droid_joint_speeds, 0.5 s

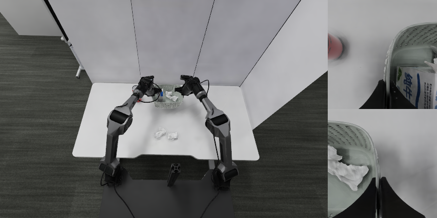R joints 25 130 -123 -4 65 25, 500 -87 155, 35 13 -93, 3 -99 -12, 2. L joints -19 122 -109 5 59 -30, 484 122 152, 35 -8 -93, 9 -99 12, 1. Camera -167 36 1069, 51 0 -86, 4 -100 2

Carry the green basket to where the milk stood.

[-0.09, -0.32, 0.58, 0.03, -0.26, -0.04, 1.00, -0.16, -0.04, 0.07, 0.06, -0.01, -0.14, 1.00]
